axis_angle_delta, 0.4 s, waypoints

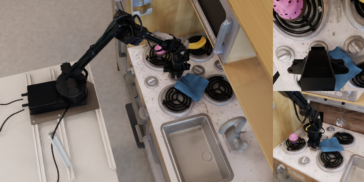R 380 52 24, -1 0 -100, 100 -10 -1, 11. Camera 81 -606 1148, 11 48 -87, 98 -22 0

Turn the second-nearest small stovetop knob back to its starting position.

position: 0.1 0.0 -0.4; rotation: 0.00 0.01 -1.00 47.7; gripper: 0.0
